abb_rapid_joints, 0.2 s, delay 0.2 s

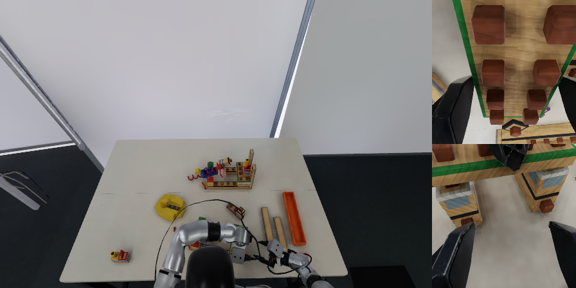R joints 19 -90 23 -3 62 -36 43, 197 -195 71, 45 78 -43, 87 -50 -1, 54. L joints -114 5 -93 15 6 -10 -68, 234 -117 90, 26 -7 -96, 26 97 0, 63. Camera -64 -9 1015, 67 -3 -74, -4 -100 0
T_ROB_R: MoveAbsJ [19.1,-89.8,23.4,-2.7,61.6,-35.6,42.8], vmax, fine, tool0;
T_ROB_R: g_MoveTo 53.7;
T_ROB_L: MoveAbsJ [-113.7,4.8,-92.9,15.2,5.8,-10.3,-68.1], vmax, fine, tool0;
T_ROB_L: g_MoveTo 63.1;

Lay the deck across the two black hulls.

T_ROB_R: g_MoveTo 54.1;
T_ROB_L: MoveAbsJ [-113.3,5.1,-93.4,10.5,7.0,-6.0,-68.0], vmax, fine, tool0;
T_ROB_L: g_MoveTo 51.1;
